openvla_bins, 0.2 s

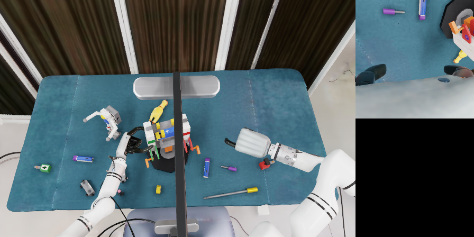R 229 89 1074, -21 14 97, -96 -23 -18, 87, tips -14 77 139, -24 150 149, -24 69 86, -40 74 74, -55 78 62. L -115 81 1154, 96 -26 13, -29 -83 48, 65, tips -11 84 133, 2 141 152, 10 72 83, 28 75 80, 45 79 71. Camera 1238, -1 -49 -87

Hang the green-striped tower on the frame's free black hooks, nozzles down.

128 128 128 128 128 128 223 128 128 128 128 128 128 128 128 128 128 128 128 128 128 128 129 128 129 128 127 129 45 128 128 128 128 128 128 128 128 128 128 128 128 128 128 128
